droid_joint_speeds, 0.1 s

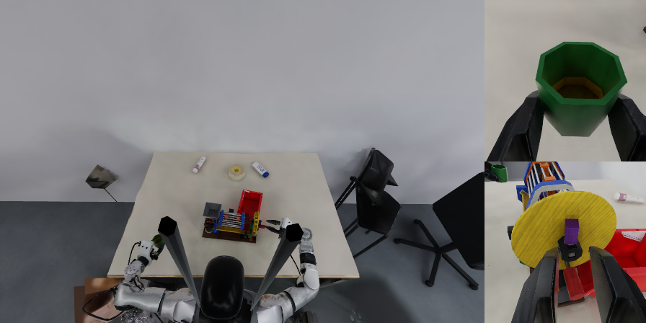R joints -52 -63 36 35 64 -13 75, 339 -151 171, 31 94 -16, 95 -30 9, 21. L joints -49 103 -111 11 -110 -48 -32, 255 363 88, 87 -19 -45, -24 -97 -5, 46. Camera -49 -47 1061, 65 3 -76, 6 -100 1

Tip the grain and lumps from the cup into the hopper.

[0.00, 0.00, 0.00, 0.00, 0.00, 0.00, 0.00, 0.75, 2.63, -0.45, 2.45, 0.02, 0.01, -0.09, 0.47, 0.99]
